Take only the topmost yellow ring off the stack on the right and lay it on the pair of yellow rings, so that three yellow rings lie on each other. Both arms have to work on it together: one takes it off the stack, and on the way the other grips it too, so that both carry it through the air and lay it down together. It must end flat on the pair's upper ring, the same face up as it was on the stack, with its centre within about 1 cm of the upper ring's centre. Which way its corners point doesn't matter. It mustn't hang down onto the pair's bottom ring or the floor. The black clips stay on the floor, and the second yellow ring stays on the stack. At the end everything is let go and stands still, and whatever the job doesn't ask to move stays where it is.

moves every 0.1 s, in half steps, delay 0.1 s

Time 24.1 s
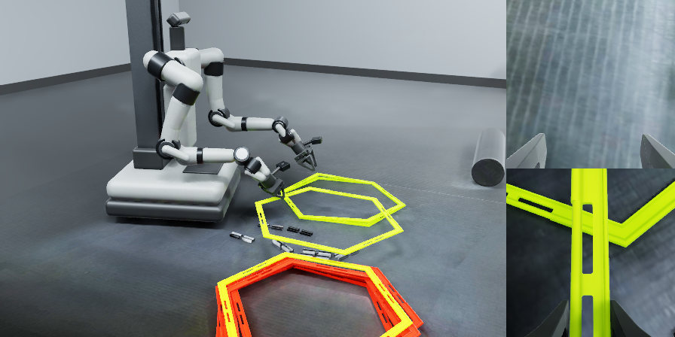C520 R530700713552576539559501419023e419642697 L570690767562577483473501404052e461635793

R492504562498494500490
R495502557498494500490
R495502555498494500490
R497500555496494499490
R497500557498492498490
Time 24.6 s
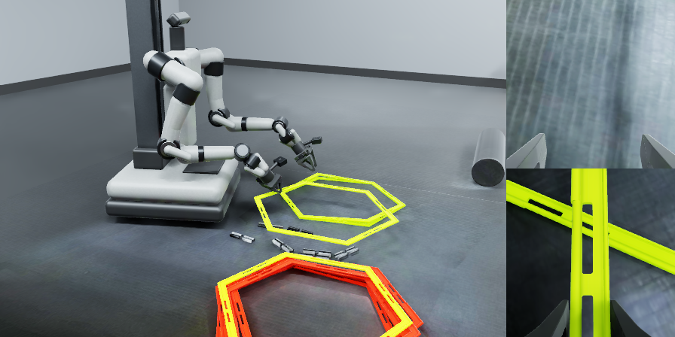C520 R527701728548577542565501424023e419642699 L570690767562577483473501404052e461635793

R500500546498494498490
R502500534498496498490
R502500532
R502500528498498500490
R502500516
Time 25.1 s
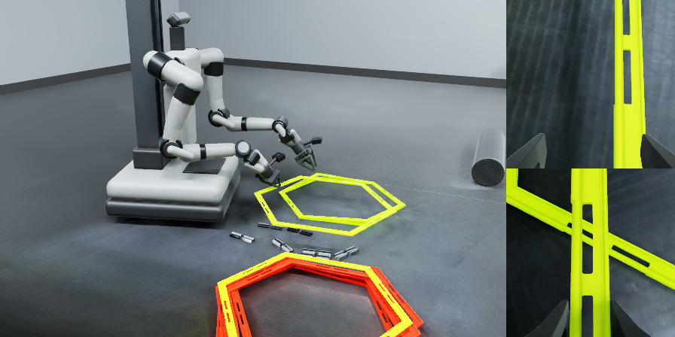C520 R527700740546576545569502427023e420642702 L570690767562577483473501404052e461635793

R502500514
R502502512498500498490
R500500518
R500500516498498498490
R502500516
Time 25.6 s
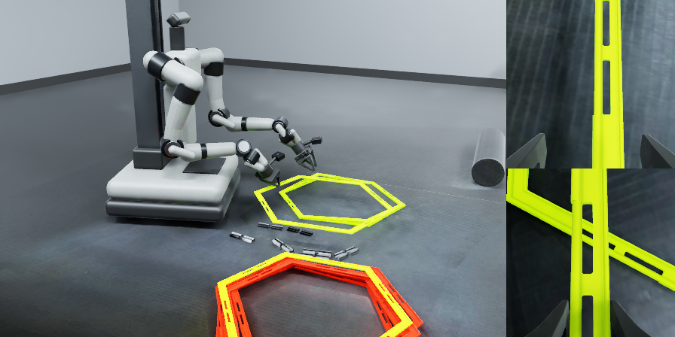C520 R526701743545576546570502428023e421642703 L570690767562577483473501404052e461635793

R502500512
R505498505
hold
hold
hold
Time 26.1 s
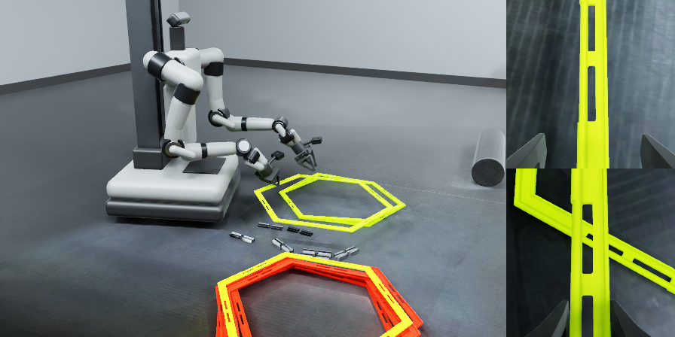C520 R526701745545576546570501429023e421642703 L570690767562577483473501404052e461635793

hold
hold
hold
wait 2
L502520500
L504538499500500502500
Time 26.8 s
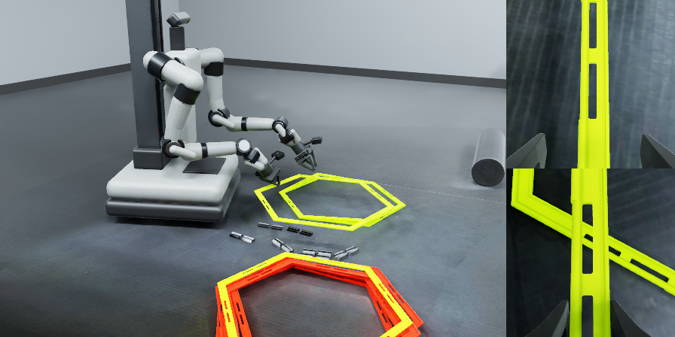C520 R526700745546577545570500429023e422642704 L570690767562577483473501404052e461635793

L504540499
L506528497
L508516497
L506516497
L504514499
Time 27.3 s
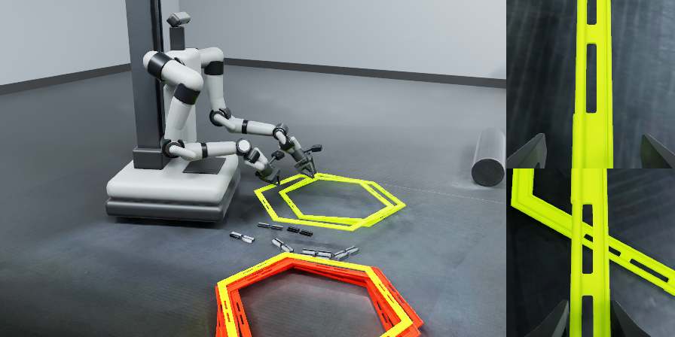C520 R526700745546577545570500429023e422642704 L570699767561578484473501404052e463635791

L504510499
L506504499
L506502499
L506500499
L506498499
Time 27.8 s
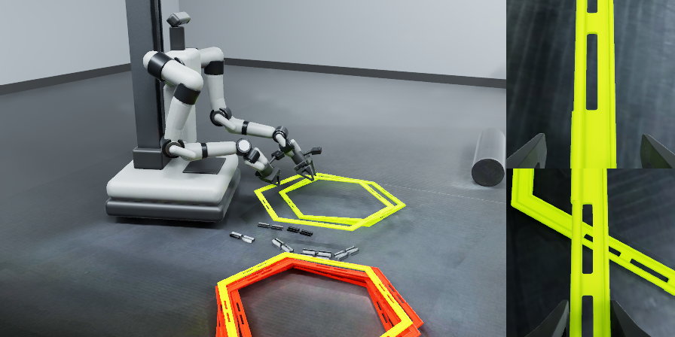C520 R526700745546577545570500429023e422642704 L570702767561578484473501404052e463634791

L506496499500500498460
L506496499500500498460
L506496499500500498461
L504498499500500498477
L504496499500500498477
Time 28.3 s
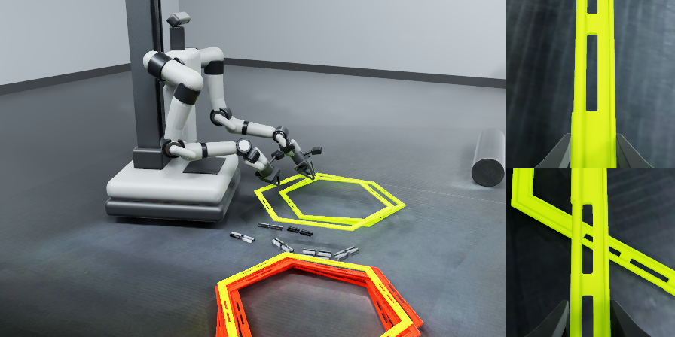C520 R526700745546577545570500428023e422642704 L570702767561578484473501404023e463634791

L504496499500500498477
R501502508500494500490 L504498514500496498490
R502502516502490502490 L501500526502494498490
R505504526502484500490 L500500548502486498490
R507506535502480500490 L497502559500482498490
R508508543502476500490 L493508573500478500490
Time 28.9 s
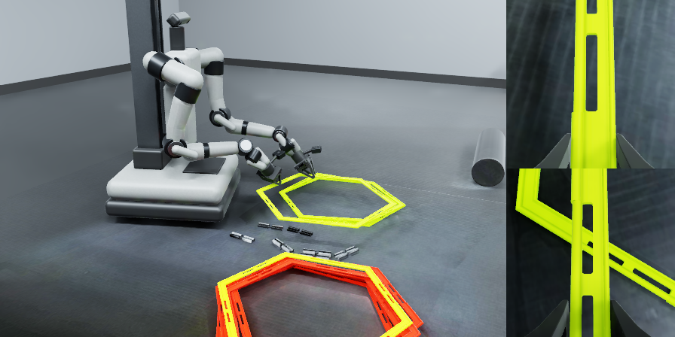C520 R528700748543577548574500433023e425642703 L570702772562577487478500402023e462635791

R510508547502476502490 L492508578502476500490
R511506537502480500490 L496504561502482500490
R514506534502480500490 L498504561502480498490
R517512538500476500490 L496508567500476498490
R514510530500480500490 L499506555500480498490
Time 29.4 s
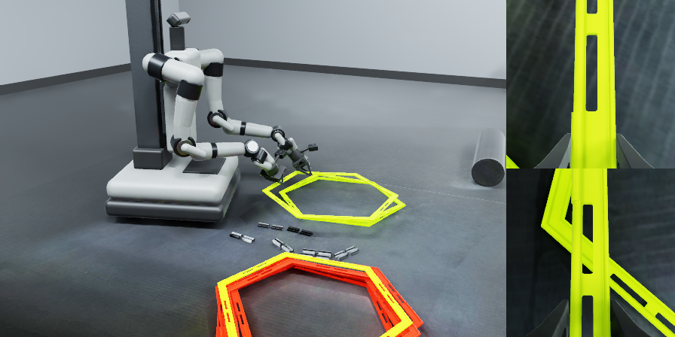C520 R531703757534576555585501447023e433641703 L568704788563578498496501400023e460636791

R518512528500480500490 L499510553502482498490
R522518531500476500490 L500514561500476498490e505500479
R519512526500480500490 L500510550500482498490e505500477
R521514524500482500490 L504510546501482496490
R524522527500480500490 L504516548501480496490
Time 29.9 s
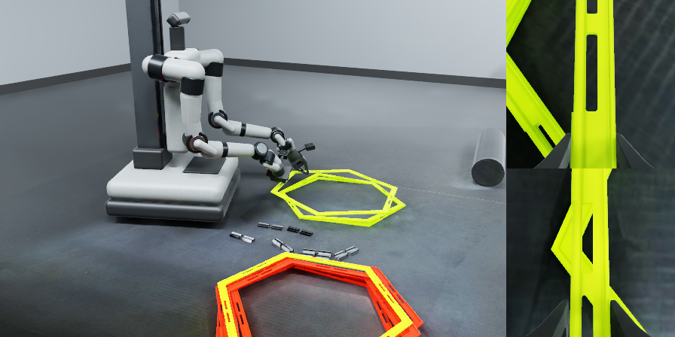C520 R535707765524576560593500462023e445637705 L566708802562578508513500401023e460636789

R520518528502482502490 L502514546502482498490
R521514520502486500490 L509508535504488498490
R520516514502488500490 L512508529503490496490
R518514514500488500490 L511510525501490496490e525488489
R514512512500490500490 L508508519502492498490e523488487
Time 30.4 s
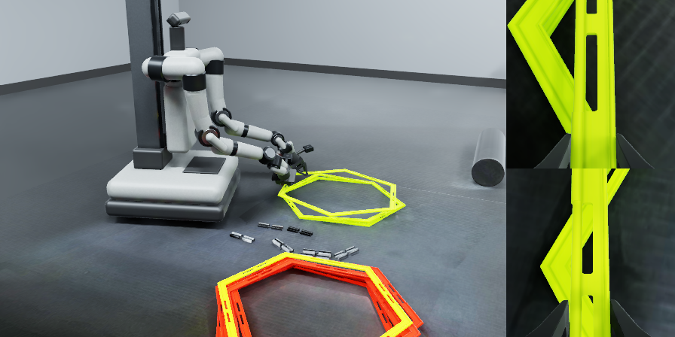C520 R539712771516576562597501474023e456632710 L565714811560578516525500403023e464634788

R511506509502494500490 L510500515504494498490
R509506505 L513498508
R504510503 L511502509
R503512506502496500490 L507508511
R503512508 L507508509502498498490
